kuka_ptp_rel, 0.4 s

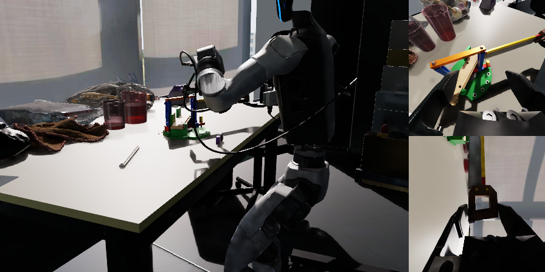R joints 15 -92 43 -27 -16 15 -60, 240 -230 100, 96 28 -2, 2 0 100, 52. L joints -48 47 -20 -31 -92 68 29, 300 24 127, 56 -59 -58, -72 -69 0, 81. Camera -254 1065 312, 44 -86 -26, -89 -46 0

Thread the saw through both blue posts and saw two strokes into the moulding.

R: PTP_REL {A1 -5.39, A2 6.55, A3 1.13, A4 -6.30, A5 -4.27, A6 9.73, A7 9.38}
R: GRIP(11.9)
L: GRIP(81.0)
